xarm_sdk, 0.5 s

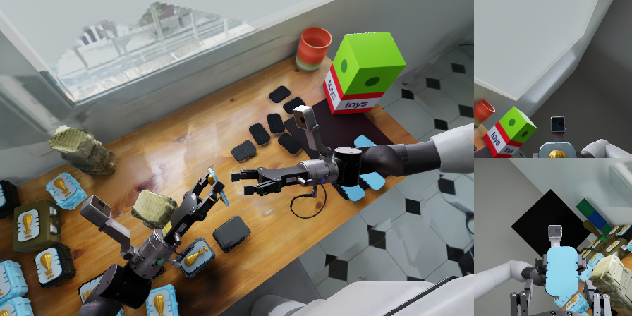R 331 -24 280, 25 94 23, 70 -1 -72, 69. L 354 36 292, 32 -89 31, -71 -1 71, 49. Camera 181 80 772, 37 -21 -90, -48 -88 1
right.set_servo_cartesian([330.6, -23.8, 279.6, -72.5, -41.1, -26.4])
right.set_gripper_position(835)
left.set_servo_cartesian([354.1, 35.6, 292.0, 66.4, -39.5, 35.4])
left.set_gripper_position(591)

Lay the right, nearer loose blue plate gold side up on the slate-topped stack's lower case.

right.set_servo_cartesian([324.9, -99.6, 265.0, -73.0, -41.1, -26.7])
right.set_gripper_position(850)
left.set_servo_cartesian([335.6, 44.9, 266.7, 80.1, -49.5, 21.9])
left.set_gripper_position(342)
